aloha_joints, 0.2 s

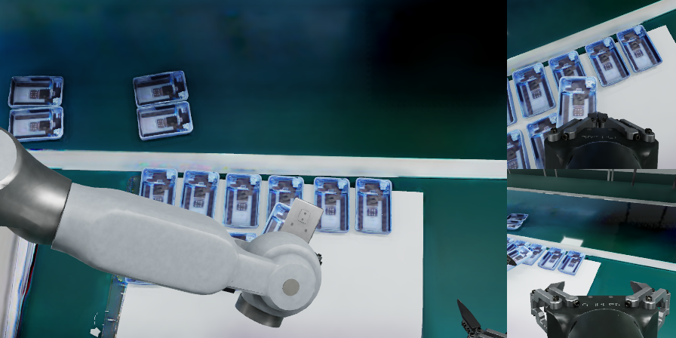R joints -121 72 70 134 19 -32 -38, 295 -339 180, 77 23 -60, 28 -96 -1, 102. L joints -12 -73 85 -107 -138 6 -63, 372 -68 65, 32 -14 -94, -41 -91 0, 2. Camera 154 -5 1020, 35 1 -94, 3 -100 0
[-0.210, -1.274, 1.485, -1.868, -2.404, 0.098, -1.106, 0.02, -2.117, 1.260, 1.229, 2.339, 0.335, -0.554, -0.666, 1.00]

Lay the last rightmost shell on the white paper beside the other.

[-0.138, -1.312, 1.427, -1.864, -2.431, -0.054, -1.231, 0.00, -2.117, 1.260, 1.229, 2.339, 0.335, -0.554, -0.666, 1.00]
